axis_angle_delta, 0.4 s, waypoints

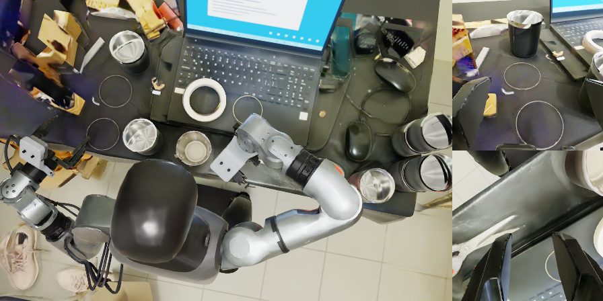R 191 -97 132, -12 8 -99, 53 85 0, 32. L 153 285 135, 90 -33 -28, -33 -94 4, 82. Camera 90 -81 1007, 11 2 -99, 22 -98 0

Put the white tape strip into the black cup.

right position: 0.1 -1.5 0.0; rotation: 0.33 0.92 0.22 1.4
left position: 0.0 0.0 0.0; gripper: 8.2
